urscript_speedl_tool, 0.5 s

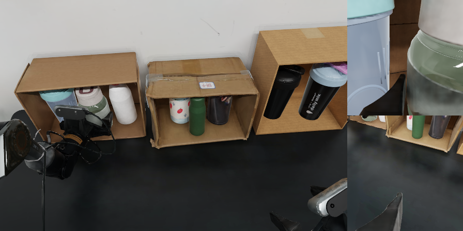R 219 484 216, -40 57 72, 87 0 49, 98. L -252 576 550, 17 24 96, 98 0 -17, 87. Camera 635, -2 73 68, 100 3 0

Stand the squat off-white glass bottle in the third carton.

speedl(in_tool([0.000, 0.000, 0.000, 0.00, 0.00, 0.00]), a=5) # right
rq_move(3) # right
speedl(in_tool([0.011, 0.000, 0.000, 0.00, 0.03, 0.01]), a=5) # left
rq_move(2) # left
